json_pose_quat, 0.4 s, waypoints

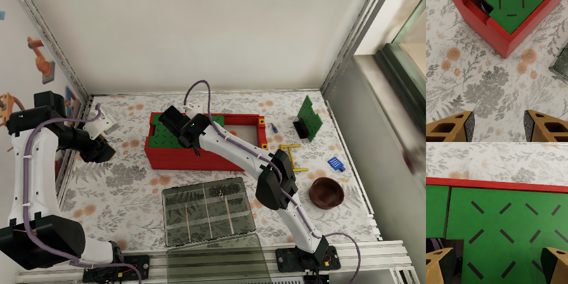R 422 33 165, 70 -16 -69, -9 -99 14, 69. L 300 306 248, 32 -38 -87, -77 -64 0, 41. Camera -102 16 879, 54 -3 -84, -5 -100 1
{"right": {"position": [0.422, 0.033, 0.165], "rotation": [0.082, 0.920, -0.016, 0.384], "gripper": 0.069}, "left": {"position": [0.300, 0.306, 0.248], "rotation": [0.108, 0.876, -0.410, 0.231], "gripper": 0.041}}

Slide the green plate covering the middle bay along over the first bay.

{"right": {"position": [0.415, -0.007, 0.155], "rotation": [0.097, 0.926, -0.002, 0.365], "gripper": 0.070}, "left": {"position": [0.301, 0.306, 0.250], "rotation": [0.111, 0.876, -0.409, 0.230], "gripper": 0.040}}
